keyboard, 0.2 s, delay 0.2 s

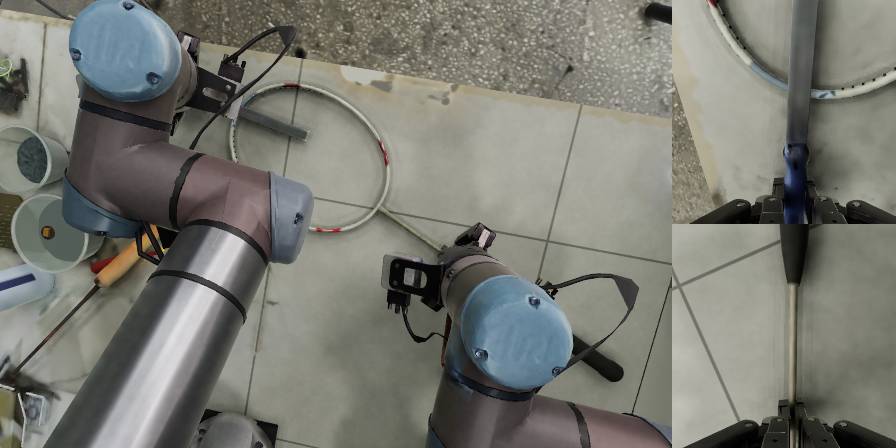R 110 623 -121, 0 100 1, -57 0 -82, 7. L -279 623 123, -28 96 9, -33 -1 -95, 19. Camera 642, -9 99 -12, 100 9 0

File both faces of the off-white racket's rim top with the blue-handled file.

R> x7 L> d1 r1 x18
